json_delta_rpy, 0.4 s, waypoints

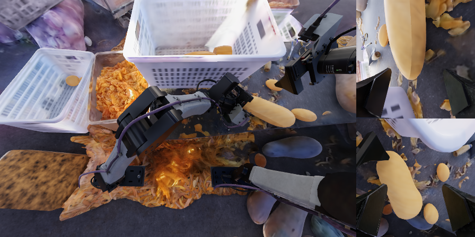R 343 -363 250, 61 27 -75, 66 -70 29, 87. L 325 -288 61, -5 -89 -44, -51 40 -76, 86. Camera 74 1 564, 32 0 -95, 1 -100 0

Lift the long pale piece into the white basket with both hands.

{"right": {"position": {"x": 1.0, "y": -0.8, "z": 0.0}, "grip": 0.99}, "left": {"position": {"x": 7.3, "y": -21.9, "z": 6.0}, "rotation": {"roll": -0.1, "pitch": 0.2, "yaw": 0.2}, "grip": 1.00}}
